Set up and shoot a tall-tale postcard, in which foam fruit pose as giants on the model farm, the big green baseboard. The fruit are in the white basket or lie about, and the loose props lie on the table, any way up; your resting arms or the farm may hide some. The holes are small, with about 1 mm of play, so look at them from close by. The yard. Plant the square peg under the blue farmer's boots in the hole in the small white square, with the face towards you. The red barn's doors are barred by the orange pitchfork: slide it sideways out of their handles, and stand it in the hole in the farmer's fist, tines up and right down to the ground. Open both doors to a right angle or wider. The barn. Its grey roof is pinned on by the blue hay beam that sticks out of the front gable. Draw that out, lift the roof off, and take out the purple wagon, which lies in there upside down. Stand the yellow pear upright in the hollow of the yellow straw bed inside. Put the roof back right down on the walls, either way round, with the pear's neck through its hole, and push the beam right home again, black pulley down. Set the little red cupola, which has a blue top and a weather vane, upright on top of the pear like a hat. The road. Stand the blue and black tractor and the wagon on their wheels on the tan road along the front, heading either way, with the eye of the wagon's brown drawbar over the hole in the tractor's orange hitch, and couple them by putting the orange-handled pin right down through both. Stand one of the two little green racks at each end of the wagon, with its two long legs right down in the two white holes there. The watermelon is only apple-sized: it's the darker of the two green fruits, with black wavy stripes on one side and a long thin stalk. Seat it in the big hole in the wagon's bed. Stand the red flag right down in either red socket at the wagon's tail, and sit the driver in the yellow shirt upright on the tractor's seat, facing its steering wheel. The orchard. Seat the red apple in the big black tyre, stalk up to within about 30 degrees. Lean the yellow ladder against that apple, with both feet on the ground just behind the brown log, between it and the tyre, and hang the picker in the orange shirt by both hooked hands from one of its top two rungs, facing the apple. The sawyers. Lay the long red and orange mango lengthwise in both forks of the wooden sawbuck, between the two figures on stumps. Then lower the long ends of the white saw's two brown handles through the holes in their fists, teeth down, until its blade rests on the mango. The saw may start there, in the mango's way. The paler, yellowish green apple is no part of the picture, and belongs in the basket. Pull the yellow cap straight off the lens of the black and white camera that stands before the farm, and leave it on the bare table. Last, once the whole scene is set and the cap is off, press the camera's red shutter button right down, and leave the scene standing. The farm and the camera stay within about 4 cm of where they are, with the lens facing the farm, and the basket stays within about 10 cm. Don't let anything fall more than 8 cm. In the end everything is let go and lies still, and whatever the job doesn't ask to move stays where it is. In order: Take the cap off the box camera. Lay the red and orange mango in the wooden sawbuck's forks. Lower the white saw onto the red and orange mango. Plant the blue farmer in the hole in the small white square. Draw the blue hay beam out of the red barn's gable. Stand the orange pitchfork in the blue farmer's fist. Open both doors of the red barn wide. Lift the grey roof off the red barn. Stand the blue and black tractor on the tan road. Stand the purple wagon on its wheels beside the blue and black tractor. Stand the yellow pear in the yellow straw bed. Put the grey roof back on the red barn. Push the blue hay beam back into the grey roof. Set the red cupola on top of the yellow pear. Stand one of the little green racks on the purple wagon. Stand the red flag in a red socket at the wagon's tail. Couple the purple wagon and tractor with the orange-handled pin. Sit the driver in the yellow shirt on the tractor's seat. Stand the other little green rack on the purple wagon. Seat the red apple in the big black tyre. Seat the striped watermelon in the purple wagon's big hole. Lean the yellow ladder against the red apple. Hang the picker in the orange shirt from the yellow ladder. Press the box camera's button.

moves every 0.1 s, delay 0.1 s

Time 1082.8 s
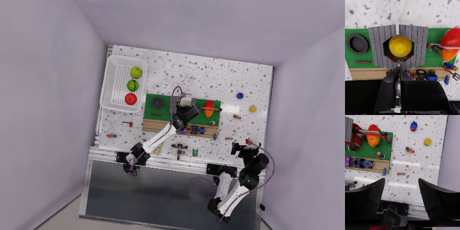C587 R600799224497567574600501503084 L517821268504587549599501490005

L503503502
L500503500
hold
L497498500
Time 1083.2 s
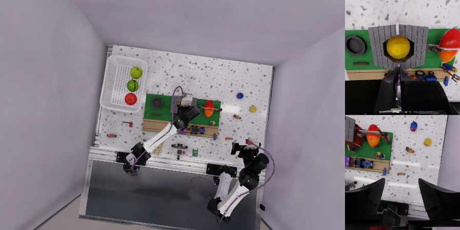C587 R600799224497567574600501503084 L519823269505587549599500489005

L497497500
L497498500
L497498500
L497498500
L497498500
L497498500
L498497500
L499497501
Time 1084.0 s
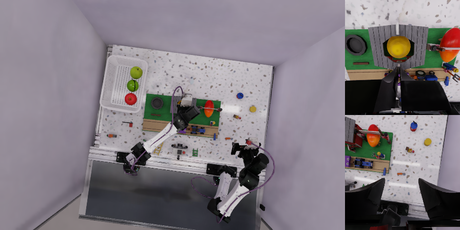C587 R600799224497567574600501503084 L518823268504587549599501489005

L499497500
L499503500
L499509500
L500509500
